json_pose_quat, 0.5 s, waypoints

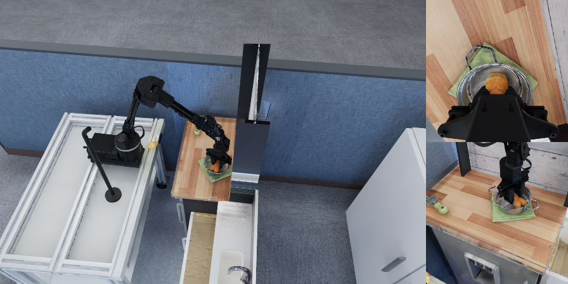R 339 -9 37, 0 -1 -100, 94 -35 0, 20. Camera 404 -693 1028, -8 62 -78, 99 13 0
{"arm": {"position": [0.339, -0.009, 0.037], "rotation": [0.003, 0.820, 0.572, -0.005], "gripper": 0.020}}

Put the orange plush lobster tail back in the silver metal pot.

{"arm": {"position": [0.337, -0.008, 0.026], "rotation": [-0.002, 0.820, 0.573, -0.004], "gripper": 0.037}}
